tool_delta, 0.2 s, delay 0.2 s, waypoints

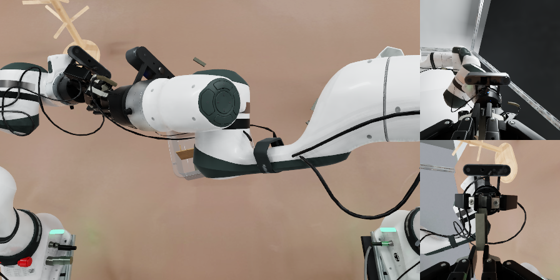R -248 636 317, -74 62 28, 58 79 -22, 13. L -239 653 386, 73 -63 -28, -57 -78 25, 13. Camera 1037, -1 93 36, 100 1 0

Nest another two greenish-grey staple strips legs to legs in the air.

R500500500499500499518 L501499502500499501487
